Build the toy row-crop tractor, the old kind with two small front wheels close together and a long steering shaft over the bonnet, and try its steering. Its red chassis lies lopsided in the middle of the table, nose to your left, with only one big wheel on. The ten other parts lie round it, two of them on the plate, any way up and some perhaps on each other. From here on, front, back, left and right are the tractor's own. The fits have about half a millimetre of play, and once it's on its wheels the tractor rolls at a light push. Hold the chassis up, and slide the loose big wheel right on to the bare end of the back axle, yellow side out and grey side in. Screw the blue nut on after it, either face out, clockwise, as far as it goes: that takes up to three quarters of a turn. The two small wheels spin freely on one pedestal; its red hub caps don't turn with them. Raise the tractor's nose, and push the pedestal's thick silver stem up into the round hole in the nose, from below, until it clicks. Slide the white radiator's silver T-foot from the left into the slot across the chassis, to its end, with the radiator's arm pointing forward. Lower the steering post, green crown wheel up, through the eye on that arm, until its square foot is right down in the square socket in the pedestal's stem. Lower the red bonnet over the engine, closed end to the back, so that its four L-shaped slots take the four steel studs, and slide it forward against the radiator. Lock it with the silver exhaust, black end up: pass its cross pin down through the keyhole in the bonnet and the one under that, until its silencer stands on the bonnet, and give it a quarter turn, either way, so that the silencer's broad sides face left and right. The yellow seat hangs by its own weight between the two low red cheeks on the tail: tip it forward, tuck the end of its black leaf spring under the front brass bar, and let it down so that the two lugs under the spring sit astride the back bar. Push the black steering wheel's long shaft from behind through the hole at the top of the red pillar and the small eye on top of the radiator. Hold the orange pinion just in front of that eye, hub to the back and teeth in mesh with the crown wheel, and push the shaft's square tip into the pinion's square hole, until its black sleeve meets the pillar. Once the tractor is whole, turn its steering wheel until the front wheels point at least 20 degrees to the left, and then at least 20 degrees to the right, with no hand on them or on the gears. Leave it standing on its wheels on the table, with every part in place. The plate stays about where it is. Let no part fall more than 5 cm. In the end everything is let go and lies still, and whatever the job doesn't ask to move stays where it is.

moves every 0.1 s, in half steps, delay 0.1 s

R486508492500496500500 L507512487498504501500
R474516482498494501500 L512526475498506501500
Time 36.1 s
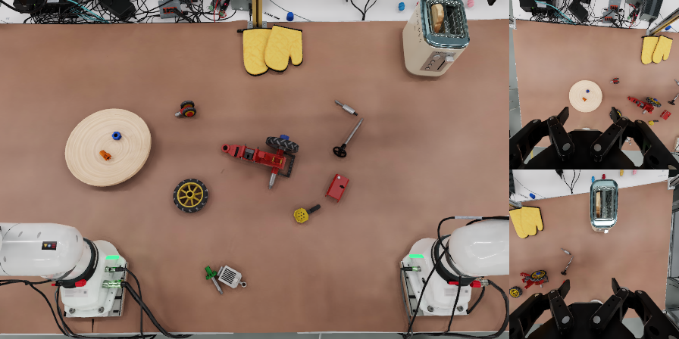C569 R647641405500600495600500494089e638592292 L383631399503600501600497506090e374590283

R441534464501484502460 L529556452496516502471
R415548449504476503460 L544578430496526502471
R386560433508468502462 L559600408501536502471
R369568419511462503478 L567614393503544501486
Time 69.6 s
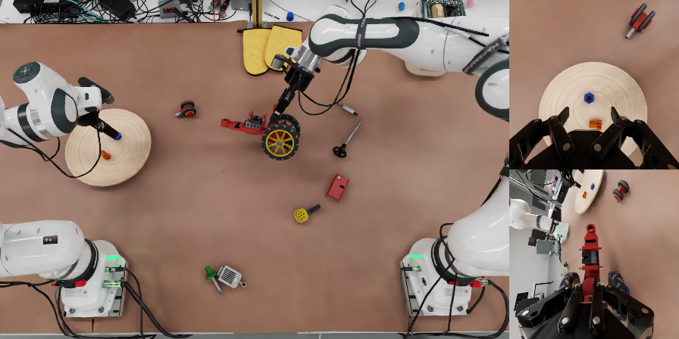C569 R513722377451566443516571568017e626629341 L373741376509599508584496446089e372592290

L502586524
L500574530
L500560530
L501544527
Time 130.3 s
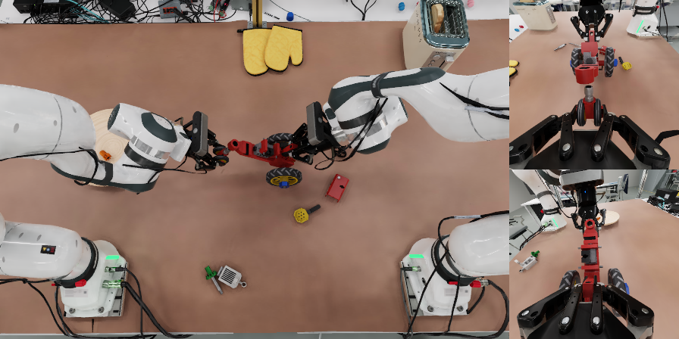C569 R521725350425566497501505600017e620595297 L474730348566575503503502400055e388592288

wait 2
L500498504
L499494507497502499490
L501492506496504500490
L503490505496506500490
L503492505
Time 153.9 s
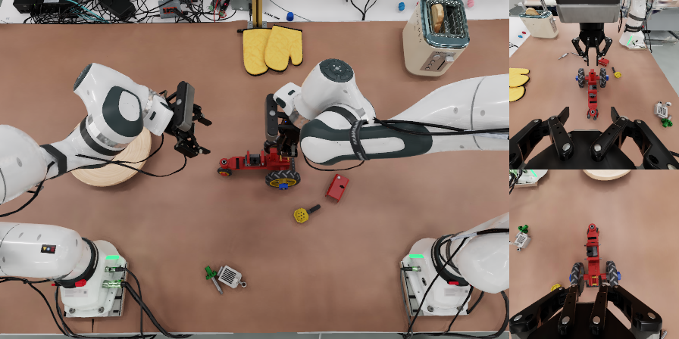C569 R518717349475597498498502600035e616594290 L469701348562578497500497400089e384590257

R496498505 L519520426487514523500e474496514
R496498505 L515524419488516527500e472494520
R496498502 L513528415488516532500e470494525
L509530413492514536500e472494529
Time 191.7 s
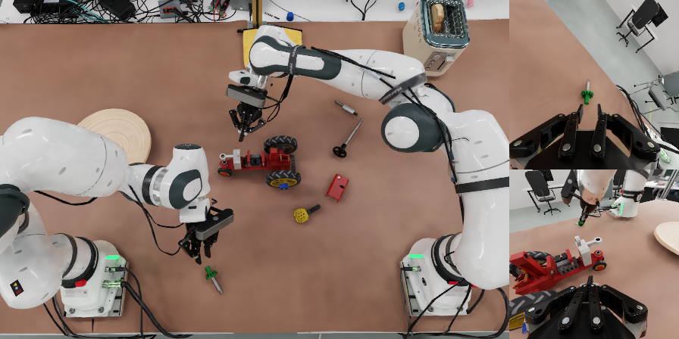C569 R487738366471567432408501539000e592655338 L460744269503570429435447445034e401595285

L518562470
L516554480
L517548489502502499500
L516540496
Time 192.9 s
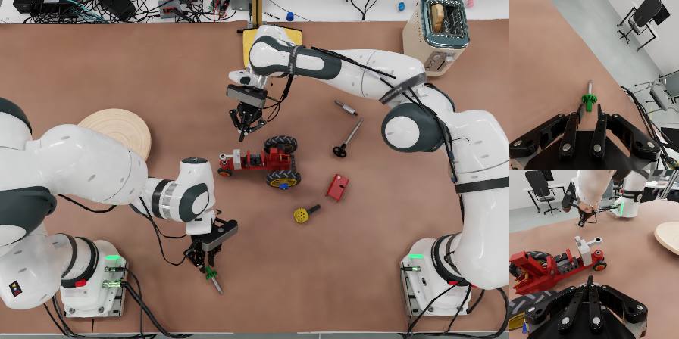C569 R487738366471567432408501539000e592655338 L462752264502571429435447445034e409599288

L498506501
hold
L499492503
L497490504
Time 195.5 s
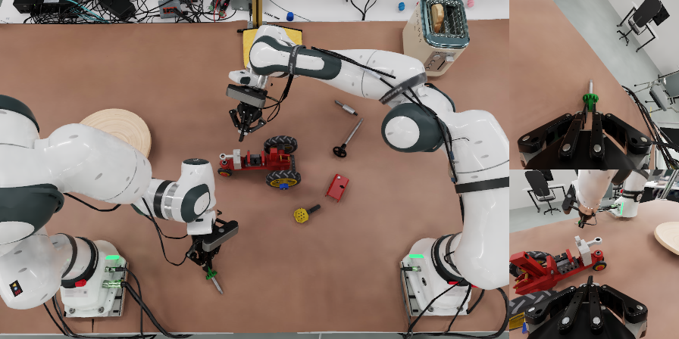C569 R487738366471567432408500539000e592655338 L462754264502570429435447445014e410600289

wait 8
L502492504
L505484504502500499490
L505466504
L501452502
L495450498
L486456499
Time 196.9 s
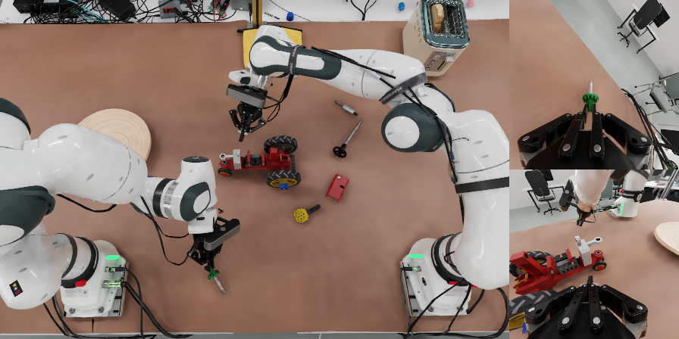C569 R487738366471567432408500539000e592655338 L464749264503570429436447445014e408598287

L479472500
L478488501502506504490
L478498501502506504490
L480504502500506504490
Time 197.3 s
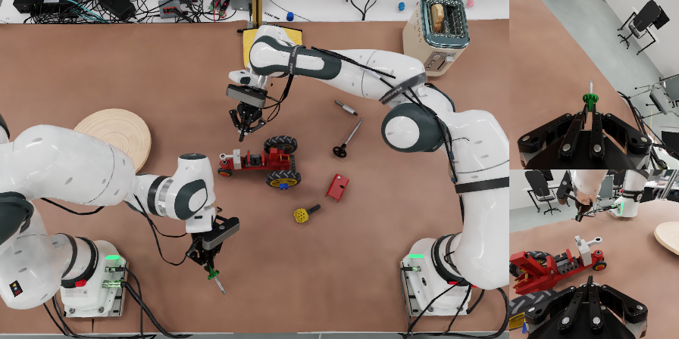C569 R487738366471567432408500539000e592655338 L464744263505570429436448444014e403596284

L481504503500506504490
L483504502502506504490
L487504505
L491502505
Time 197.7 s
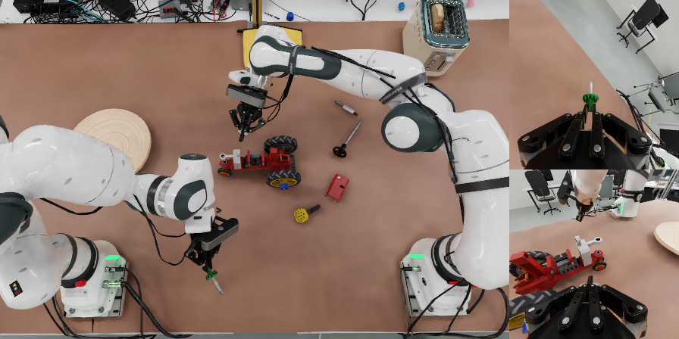C569 R487738366471567432408500539000e592655338 L463745263503570429435447445014e403596284

L495502503
L497500504
hold
hold
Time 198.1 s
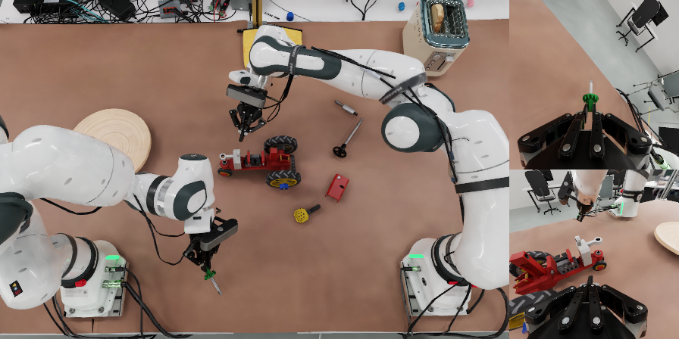C569 R487738366471567432408500539000e592655338 L462745263501571429435447445014e403596284

hold
R502484495
R504468491501502497500
R510432476506510490500
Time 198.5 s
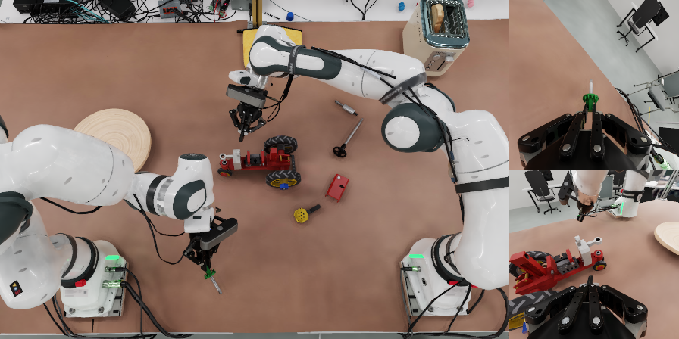C569 R487737366471567432408500539000e592654338 L462745264502571429435447445014e403596284

R517398464509518484500
R524376444512534473500
R531366428516546466500
R535382415517564461500
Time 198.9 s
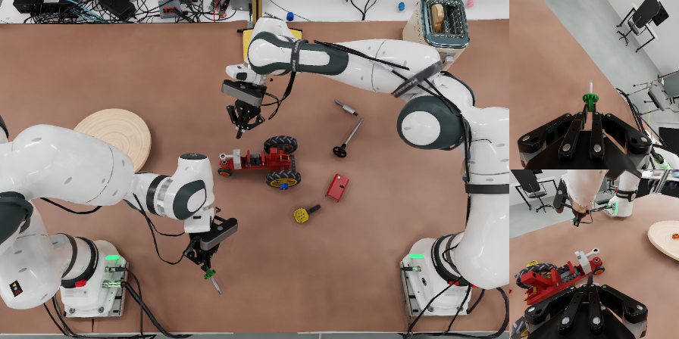C569 R485726363470573439412504548000e595639333 L462745264502571429435447445014e403596284

R540402407521574459500
R543430408521584463500
R542448411523590467500
R538464415521596475500
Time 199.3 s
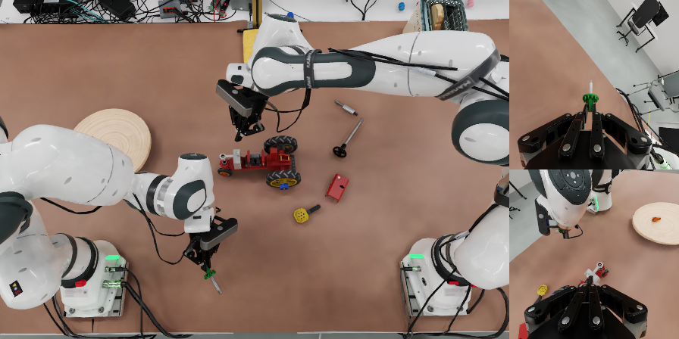C569 R486711352466585460437511577000e602613317 L462745264502571429435447445014e403596284

R535470417519598481500
R529476425519600489500
R524482432519600497500
R520486446519592501500
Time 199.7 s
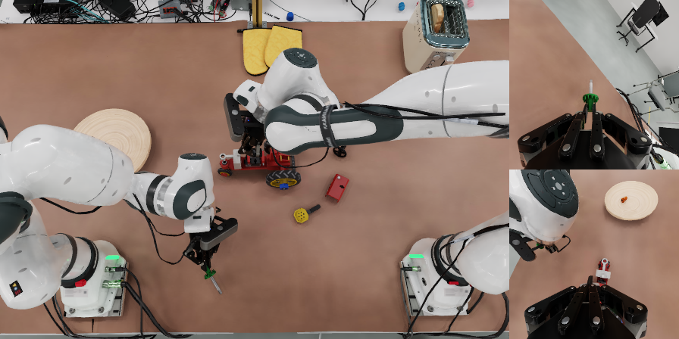C569 R489707341462592489483505598000e608598297 L462745264502571429435447445014e403596284

R514490456515584507500
R508494464513572511500
R504496470509562513500
R499500473509556516500
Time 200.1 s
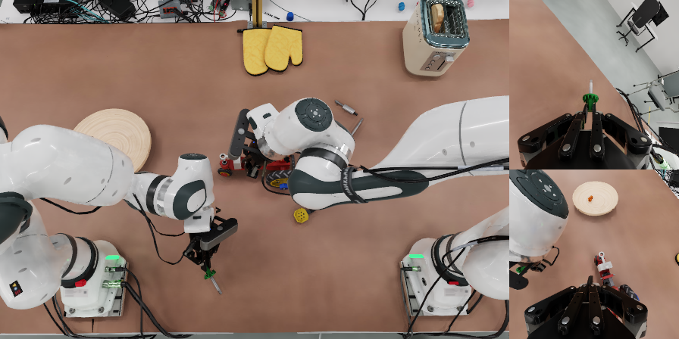C569 R492707334461591515525495597000e612594286 L462745264502571429435447445014e403596284

R495502473509550516500
R492504473507544517500
R489500476503532514500
R487504475504532516500
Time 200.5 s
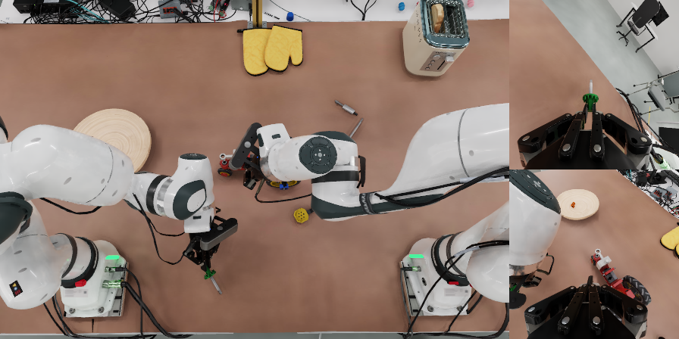C569 R493710330461587529547492588000e613593284 L462745264502571429435447445014e403596284

R488510477504532516500
R488520477507536517500
R488532479506534515500
R487540484505530513500
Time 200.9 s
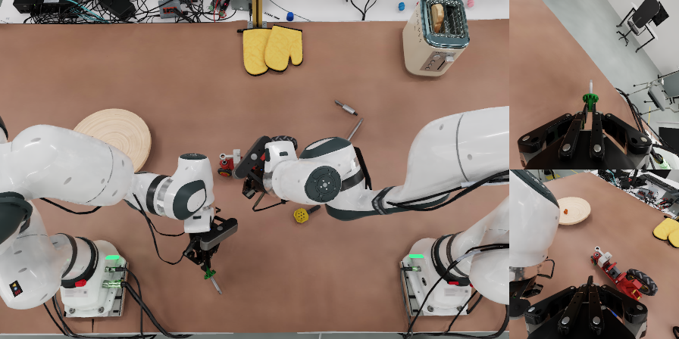C569 R494713325459583538560494580000e612594284 L462745264502571429435447445014e403596284

R482548492504526511500
R478554498503522510500
R475552504505518509500
R470546507505516509500
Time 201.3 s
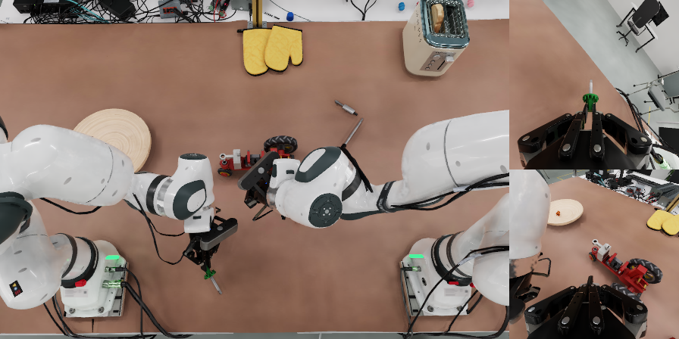C569 R496720322460581543569496572000e609595284 L462745264502571429435447445014e403596284

R466530512505514509500
R462516514505510509500
R460504515505508509500 L502494499
R462498514506506506500 L503490501504500498490
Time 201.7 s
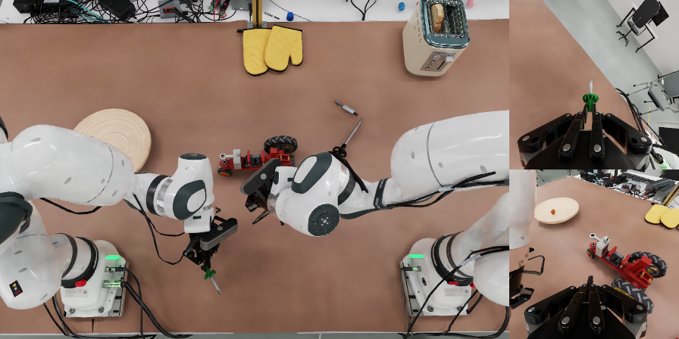C569 R497726321461580545572497569000e606596286 L462745264502571429435447445014e403596284

R464496513506506506500 L504476503509498500490
R464494513505504504500 L504464503513498500490
R466496512505504504500 L503452505521496500490
R466496512505504504500 L502444508526494502490
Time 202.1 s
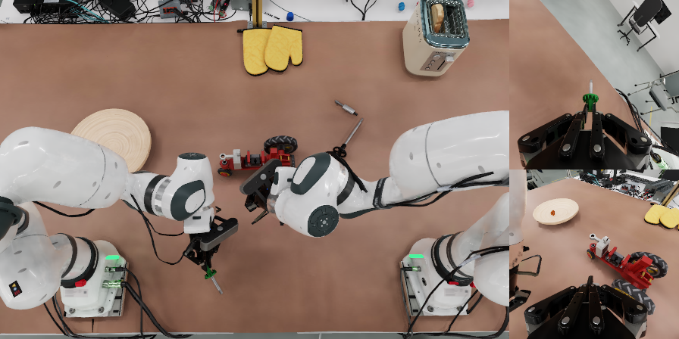C569 R496726322460579546573497568000e605597286 L463742264502573431435449444014e399594281

R469498510503504505500 L502442512529492503490
R478502505 L500442513531492503490
R489502504 L504444516531490503490
R496502502 L506448519529488503490
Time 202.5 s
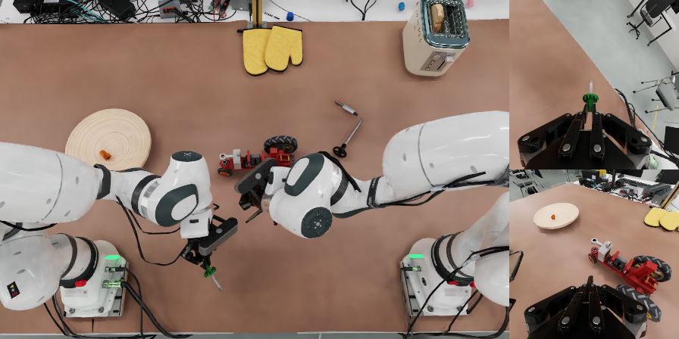C569 R492725323460578548574497567000e603598287 L463733265503580440437455437014e388590274

L507466517522490502490
R504496500 L505484513514494501490
R504496500 L502500508510496501490
R504496500 L503508505505498502490
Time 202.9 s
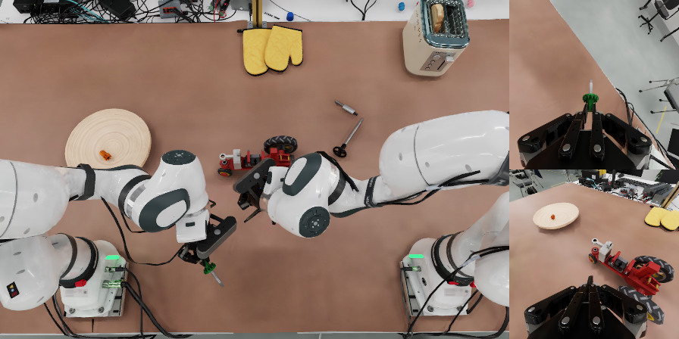C569 R492726323460578548574497567000e602598287 L464726267504585448440460431014e378589268

R504496500 L506510503
R504496500 L509508504
R504496500 L509506504
R504496500 L506506503
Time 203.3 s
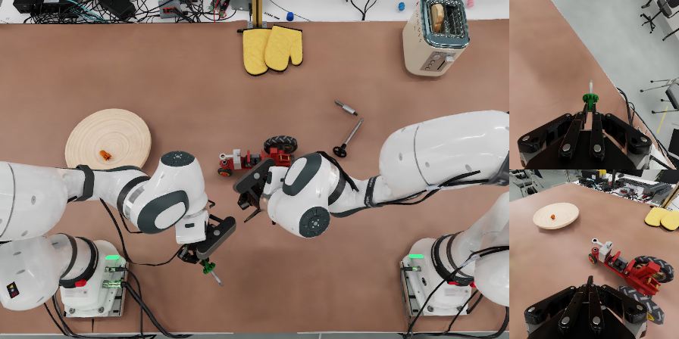C569 R492726323459578548574497567000e602598287 L463727267504586449440461430014e378589268

R504496500 L505504504
R504496500 L503504505
R504496500 L503504505
R504496500 L504504503
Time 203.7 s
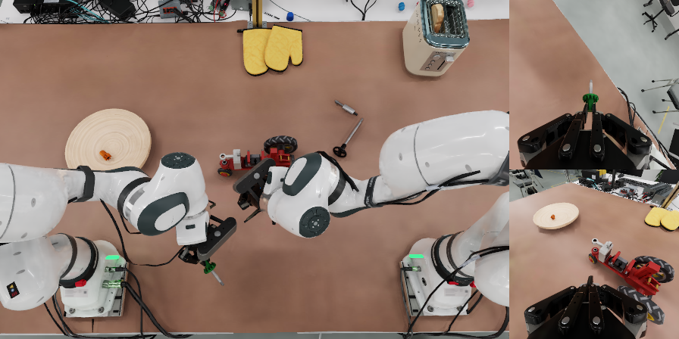C569 R492726323459578548574497567000e602598287 L464727267504587450440462429014e378589267

R504496500 L503504501
R504496500 L504504500
R504498500 L504502500
R506498499 L504502500
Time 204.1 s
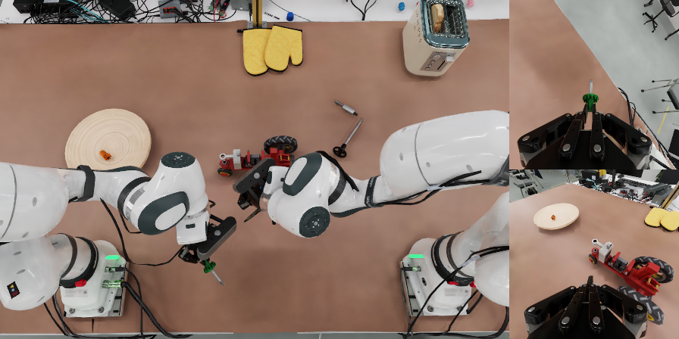C569 R491725323459578548574498567000e602598287 L464727267504586450441462429014e378589268

R504500498 L504500500
hold
hold
hold
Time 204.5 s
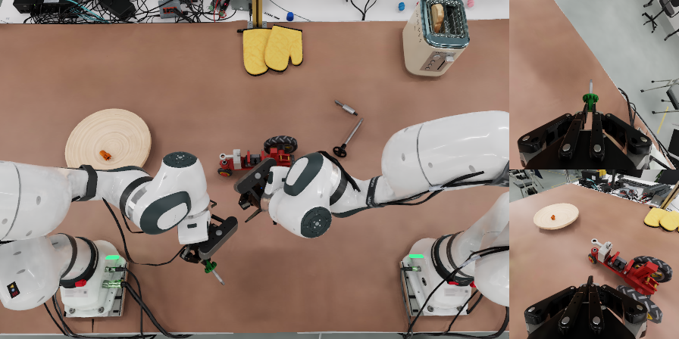C569 R492725323459578548574497567000e603598287 L464727267504586450441461429014e379589268

L502482508507496501490
L506466515513492502490
L509452520518486504490
L507438521521484505490
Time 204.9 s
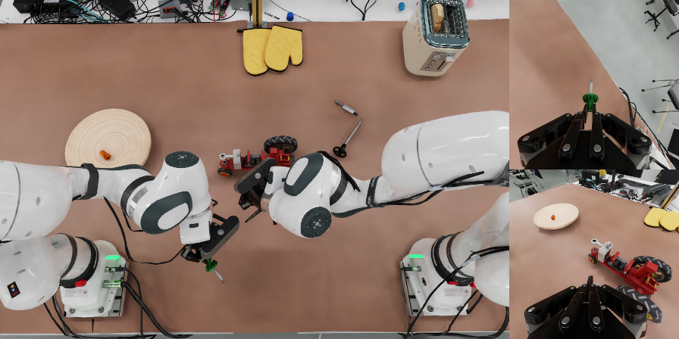C569 R492725323459578548574497567000e603598287 L465727269503588452442462428014e379589268

L504428523523482504490
L500424525521480505490
L497420529521478505490
L498420533519474506490
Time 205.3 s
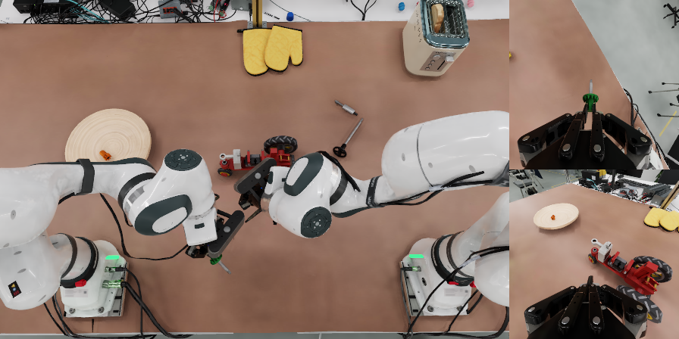C569 R492725323459578548574497567000e603598287 L469719273504592462449469420014e374589264

L499418539520472507490
L500418541520468507490
L499420544519466510490
L498422542517466511490
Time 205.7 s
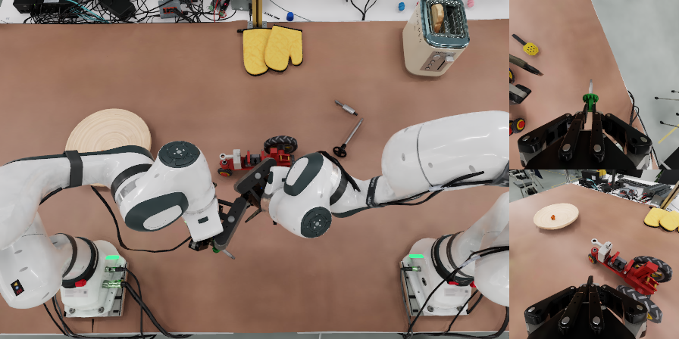C569 R492725323459578548574497567000e603598287 L471710279505596472462476411014e369589259

L495430541515466510490
L494436540514468508490
L494442540511468508490
L493444538510470506490
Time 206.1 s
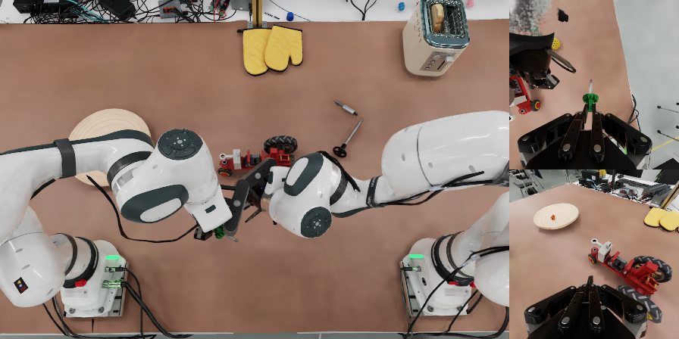C569 R492725323459578548574497567000e603598287 L473701287503598480479481404014e368590257

L493444538510470506490
L492444536510470506490
L492444536510468506490
L492446536510468506490
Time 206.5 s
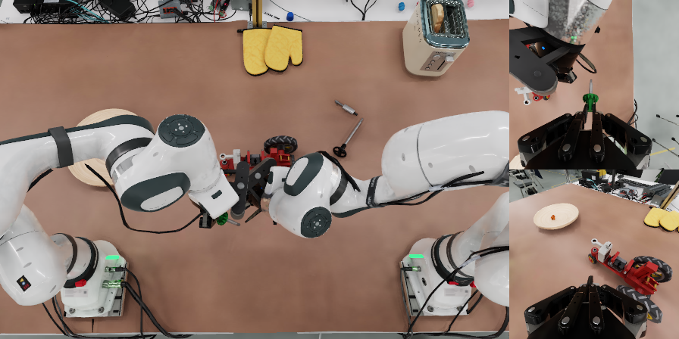C569 R492725323459578548574497567000e603598287 L474696294503599485494485401014e369590256

L493448538508468507490
L492448539507468508490
L493450541506466506490
L494454540506466506490
